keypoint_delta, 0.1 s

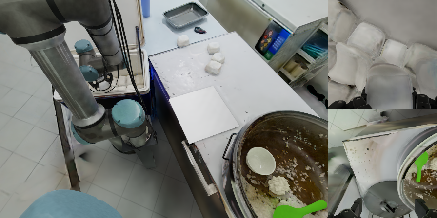R 397 325 -284, 47 88 10, -24 2 97, 88. L -370 811 606, 0 100 0, -88 0 -48, 63. Camera 1009, 0 88 48, 100 0 0

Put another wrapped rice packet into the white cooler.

L500505500479500488522500512
